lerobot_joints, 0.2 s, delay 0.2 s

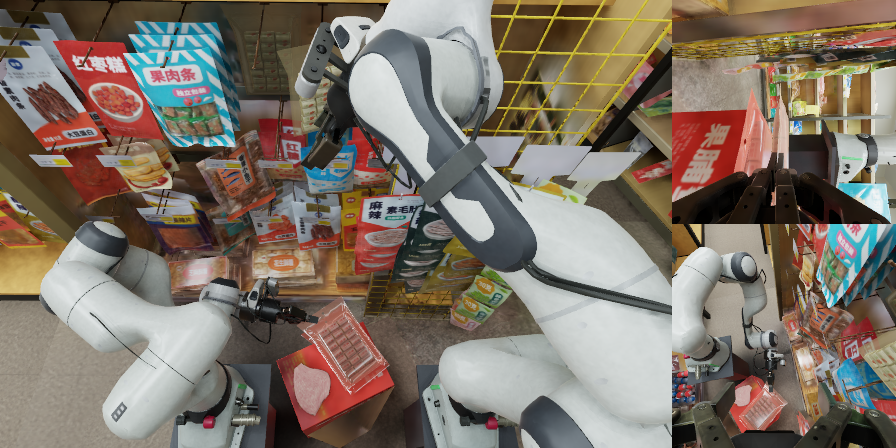R joints 5 -33 21 -112 35 99 -53, 319 54 1154, 10 49 -87, 98 -20 0, 88. L joints -124 -85 152 -127 -28 134 82, 239 74 437, -18 -98 -7, -6 -6 100, 3. Camera -152 18 1682, 51 -1 -86, 0 -100 1
{"right_j1.pos": 5.1, "right_j2.pos": -32.6, "right_j3.pos": 21.3, "right_j4.pos": -112.1, "right_j5.pos": 34.9, "right_j6.pos": 99.0, "right_j7.pos": -53.2, "right_grip.pos": 100, "left_j1.pos": -123.9, "left_j2.pos": -85.4, "left_j3.pos": 152.2, "left_j4.pos": -127.0, "left_j5.pos": -28.2, "left_j6.pos": 134.2, "left_j7.pos": 81.6, "left_grip.pos": 3}

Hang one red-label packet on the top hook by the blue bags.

{"right_j1.pos": 5.1, "right_j2.pos": -32.6, "right_j3.pos": 21.3, "right_j4.pos": -112.1, "right_j5.pos": 34.9, "right_j6.pos": 99.0, "right_j7.pos": -53.2, "right_grip.pos": 100, "left_j1.pos": -109.1, "left_j2.pos": -64.9, "left_j3.pos": 139.9, "left_j4.pos": -148.4, "left_j5.pos": -28.3, "left_j6.pos": 138.1, "left_j7.pos": 87.4, "left_grip.pos": 0}
